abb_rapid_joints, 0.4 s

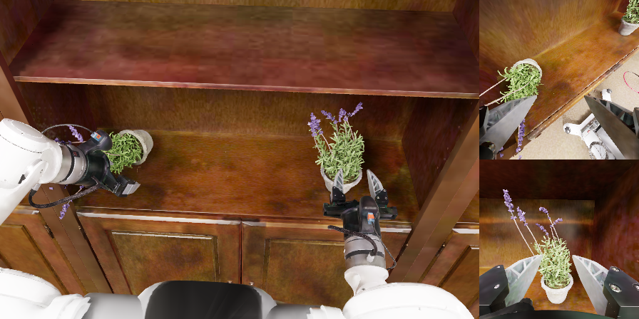R joints -88 -26 34 -109 33 -38 -54, 478 -272 156, 99 -2 12, -2 -100 0, 58. L joints 82 -26 -82 -113 -42 57 -24, 474 245 138, 54 -34 -77, -60 -80 -7, 86. Camera -138 -48 885, 67 3 -74, 5 -100 0
T_ROB_R: MoveAbsJ [-87.9,-26.4,34.0,-108.7,32.7,-37.9,-54.1], vmax, fine, tool0;
T_ROB_R: g_MoveTo 58.0;
T_ROB_L: MoveAbsJ [82.4,-25.8,-81.6,-113.5,-42.2,57.1,-24.2], vmax, fine, tool0;
T_ROB_L: g_MoveTo 86.5;

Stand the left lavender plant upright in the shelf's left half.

T_ROB_R: g_MoveTo 58.4;
T_ROB_L: MoveAbsJ [51.7,-23.2,-48.4,-109.6,-46.9,59.4,-9.9], vmax, fine, tool0;
